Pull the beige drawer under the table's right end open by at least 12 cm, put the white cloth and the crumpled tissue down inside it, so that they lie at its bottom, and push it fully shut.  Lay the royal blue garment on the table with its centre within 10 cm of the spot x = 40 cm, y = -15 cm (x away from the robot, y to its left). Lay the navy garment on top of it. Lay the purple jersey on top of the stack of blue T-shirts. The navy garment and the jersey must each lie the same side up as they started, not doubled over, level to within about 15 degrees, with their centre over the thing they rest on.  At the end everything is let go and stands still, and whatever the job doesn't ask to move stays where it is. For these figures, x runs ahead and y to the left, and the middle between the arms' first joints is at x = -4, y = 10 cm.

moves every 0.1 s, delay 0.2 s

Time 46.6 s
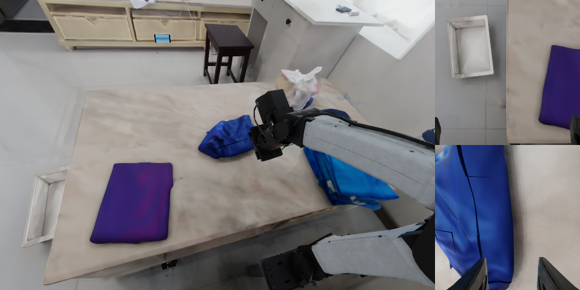C554 R549618339500590543534541415038 L406565286489588546597499526098

R526485488502495497507
R529487485501495497507
R536486481501495496500
R526486489503495497500
R525487488503494497500
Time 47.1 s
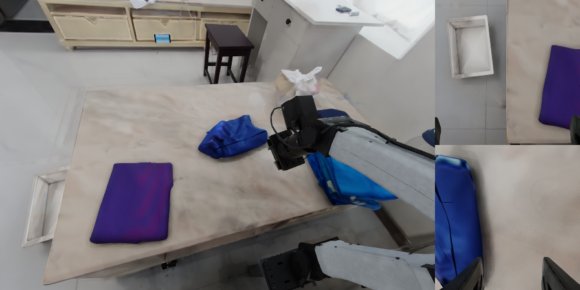C554 R564616329502592539538536415044 L406565286489588546597499526098

R529489484501494497500
R535488480501494496500
R525487488503494497500
R524489487502493496507
R528490484501493496507
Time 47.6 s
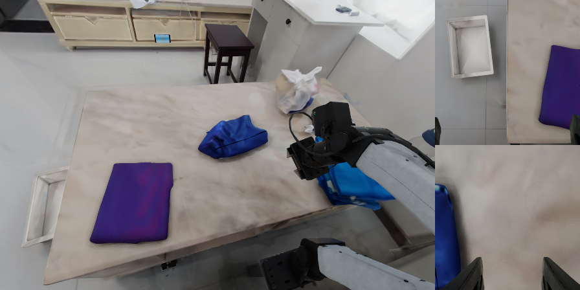C554 R577613321505592538540533414044 L406565286489588546597499526098

R535490479501493495500
R525489487502493496500
R523491486502491496500
R527492483501492496500
R533492478501492495500
